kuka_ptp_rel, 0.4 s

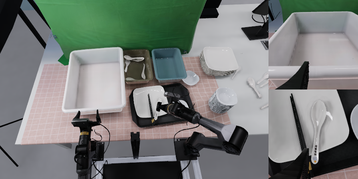R joints 49 65 -42 -22 55 73, 200 -171 149, 40 1 -92, -21 -97 -11, 100. L joints 1 1 -2 -2 16 4, 181 303 184, 98 3 -19, 3 -100 -3, 100. Camera -159 36 1055, 48 -1 -87, -4 -100 -1

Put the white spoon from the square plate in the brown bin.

R: PTP_REL {A1 7.50, A2 11.52, A3 -7.66, A4 -4.08, A5 5.20, A6 12.64}
